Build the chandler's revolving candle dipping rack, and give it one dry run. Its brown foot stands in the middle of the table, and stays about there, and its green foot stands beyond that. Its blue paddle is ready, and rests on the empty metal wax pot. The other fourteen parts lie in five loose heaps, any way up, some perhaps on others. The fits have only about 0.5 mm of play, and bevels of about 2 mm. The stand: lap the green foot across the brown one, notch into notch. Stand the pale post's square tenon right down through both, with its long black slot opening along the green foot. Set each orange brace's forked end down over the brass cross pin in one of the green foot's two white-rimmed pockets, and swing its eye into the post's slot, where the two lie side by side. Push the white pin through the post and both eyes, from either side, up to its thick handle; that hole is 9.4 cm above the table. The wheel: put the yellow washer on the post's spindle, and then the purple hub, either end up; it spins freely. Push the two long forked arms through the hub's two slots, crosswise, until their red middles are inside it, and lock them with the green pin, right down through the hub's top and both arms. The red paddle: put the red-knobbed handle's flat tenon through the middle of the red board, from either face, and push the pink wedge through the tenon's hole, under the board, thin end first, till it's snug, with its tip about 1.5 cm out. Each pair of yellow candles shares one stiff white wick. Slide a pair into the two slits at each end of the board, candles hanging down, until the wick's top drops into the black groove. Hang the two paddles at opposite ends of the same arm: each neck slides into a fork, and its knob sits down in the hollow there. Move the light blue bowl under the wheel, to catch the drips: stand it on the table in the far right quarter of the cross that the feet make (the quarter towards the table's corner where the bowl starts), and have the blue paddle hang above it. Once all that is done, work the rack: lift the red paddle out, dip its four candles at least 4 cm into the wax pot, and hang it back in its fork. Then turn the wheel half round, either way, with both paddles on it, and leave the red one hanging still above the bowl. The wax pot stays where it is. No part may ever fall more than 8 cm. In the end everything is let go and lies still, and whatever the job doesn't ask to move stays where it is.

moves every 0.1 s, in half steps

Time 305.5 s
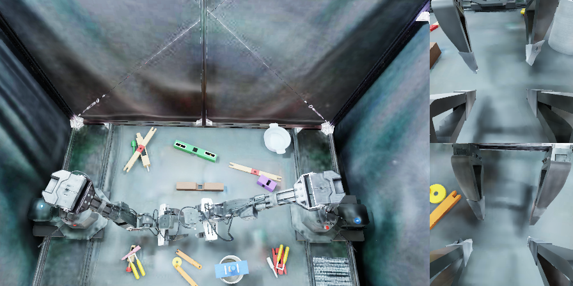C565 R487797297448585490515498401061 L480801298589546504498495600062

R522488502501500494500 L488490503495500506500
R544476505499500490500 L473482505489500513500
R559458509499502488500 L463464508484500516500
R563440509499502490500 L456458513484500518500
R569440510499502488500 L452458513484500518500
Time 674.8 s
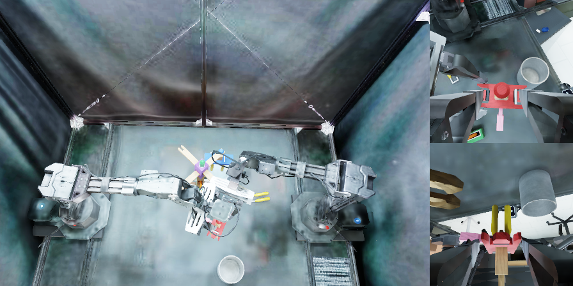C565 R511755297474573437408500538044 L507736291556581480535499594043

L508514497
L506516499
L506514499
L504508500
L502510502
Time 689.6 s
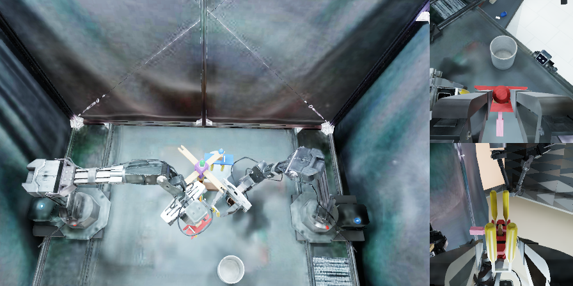C565 R505769304430479432430503571035 L491739291542581458570501572019

R479480492496498514490
R481482492499498510490
R483484492499500508490
R483484490499500506490
R483486490499500506490
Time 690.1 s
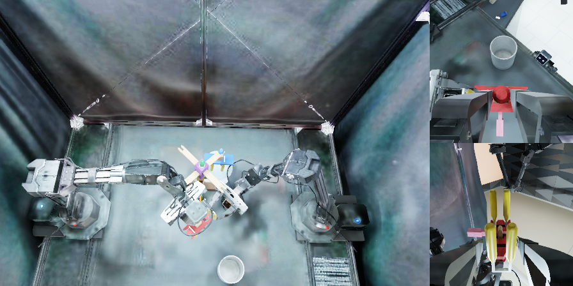C565 R503768301431476432429502571035 L491739291542581458570501572019

R487488494501500506490
R490486499
R492486501
R494488501
R494488501
R494486501
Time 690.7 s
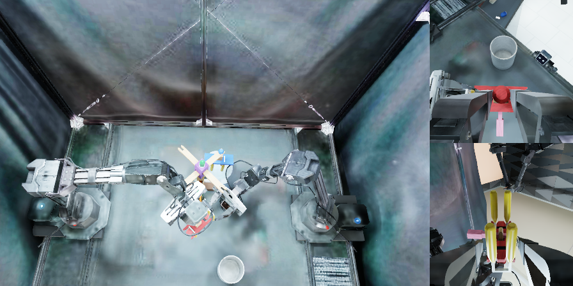C565 R501767301431476432429501571035 L491739291542581458570501572019

R496490500
R498490500
R500494500
R500494502
R500494502
R500496500
hold
R500496500
hold
R500496502
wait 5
R497498494500498498490
R495500489501498494490
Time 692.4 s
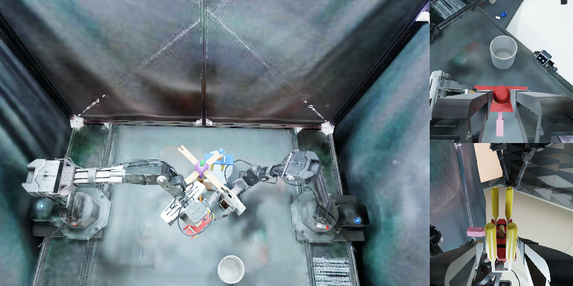C565 R500766300432475431429500571035 L491739291542581458570501572019

R493500491501498494490
R497502494
hold
R498502496
hold
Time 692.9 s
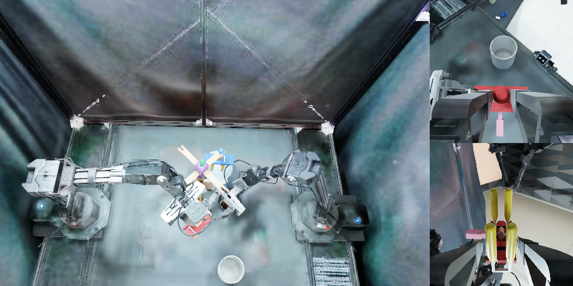C565 R500766300432476431429501570035 L491739291542581458570501572019

hold
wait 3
R496502498
R494506495
R493508493498500498490
R491510493
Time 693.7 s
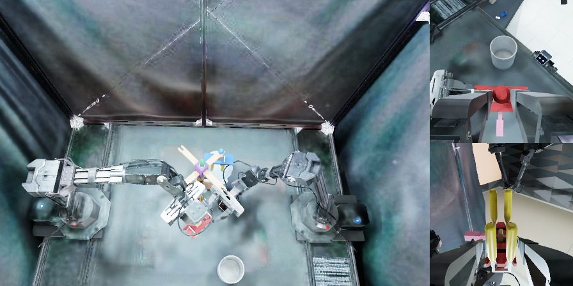C565 R499766298432476431429501570035 L491739291542581458570501572019

R489512491
R489514489
R489514489
R487516490
R487516489
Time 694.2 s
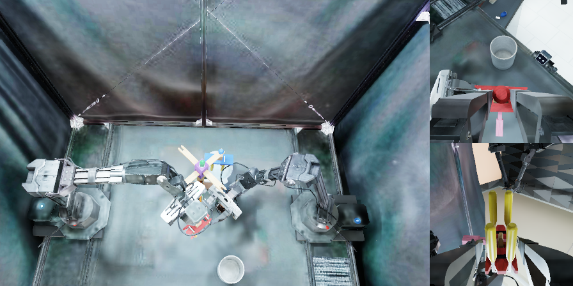C565 R496765296432476431429501570035 L491739291542581458570501572019

R487516489
R491522495
R496526502
R499528506
R500518500
